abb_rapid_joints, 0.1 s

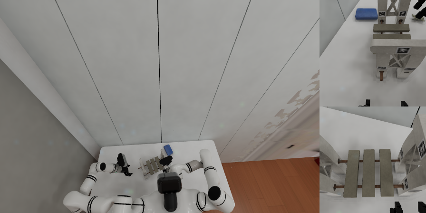R joints 67 103 -151 -112 36 88 90, 284 -16 124, 38 14 -92, 33 -94 -1, 36. L joints -11 -59 113 93 -102 -59 65, 297 288 146, 20 -36 -91, -94 -33 -8, 61. Camera -101 45 1355, 66 -3 -75, -8 -100 -2
T_ROB_R: MoveAbsJ [66.6,103.2,-151.0,-111.5,35.8,87.6,89.9], vmax, fine, tool0;
T_ROB_R: g_MoveTo 36.0;
T_ROB_L: MoveAbsJ [-11.0,-58.7,113.3,92.7,-102.1,-58.6,64.9], vmax, fine, tool0;
T_ROB_L: g_MoveTo 61.5;

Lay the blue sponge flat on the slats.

T_ROB_R: MoveAbsJ [61.6,96.1,-152.8,-116.2,33.7,84.6,88.6], vmax, fine, tool0;
T_ROB_R: g_MoveTo 35.4;
